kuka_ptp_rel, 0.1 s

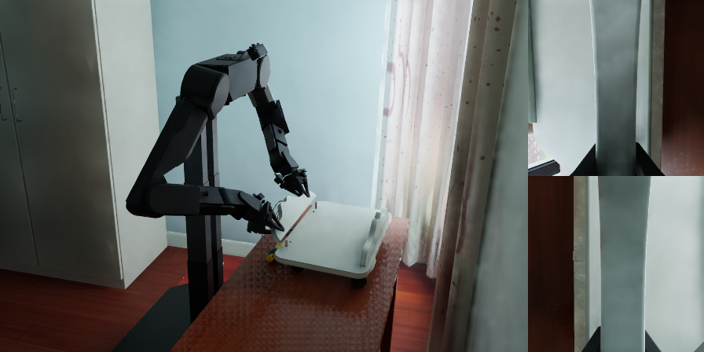R joints 13 44 52 -116 39 4 34, 327 -131 118, 70 36 -61, 67 -5 74, 19. L joints -5 -52 -59 117 -35 -3 -35, 341 159 125, 68 -36 -63, -67 5 -74, 18. Torso joints 40. Base. Camera 764 -1602 863, -30 89 -34, 95 31 0

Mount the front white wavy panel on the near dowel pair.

R: PTP_REL {A1 -0.36, A2 -0.14, A3 -0.13, A4 0.57, A5 -0.16, A6 0.09, A7 -0.25}
R: GRIP(0.0)
L: PTP_REL {A1 0.43, A2 0.21, A3 0.09, A4 -0.41, A5 0.20, A6 -0.19, A7 0.25}
L: GRIP(0.0)
